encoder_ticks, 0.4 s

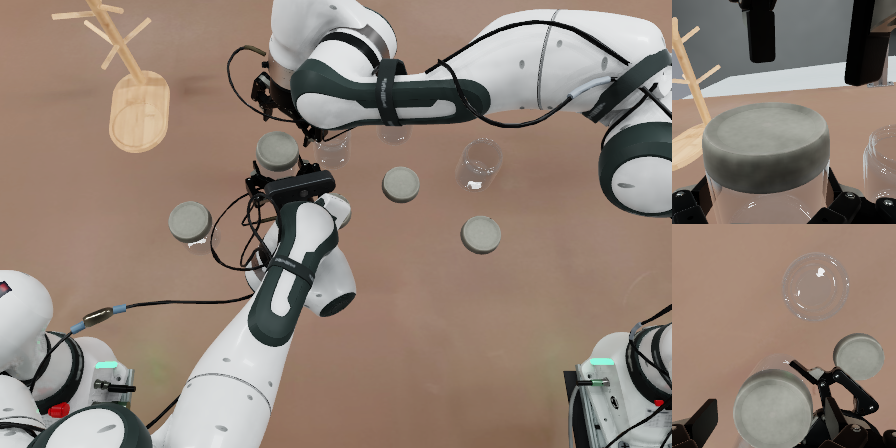R joints 33 43 31 -74 -15 121 97, 421 117 194, -6 17 -98, -57 -82 -11, 89. L joints 45 -67 -115 -130 30 145 -119, 405 148 114, 91 34 -24, 31 -94 -18, 85. Camera -91 17 1042, 36 1 -93, -1 -100 -1
2421,2542,2399,1201,1877,3419,3151,89,2555,1289,744,564,2391,3696,693,85

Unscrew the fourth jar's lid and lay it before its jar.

2426,2547,2396,1210,1879,3416,3149,89,2554,1285,743,563,2388,3695,691,44
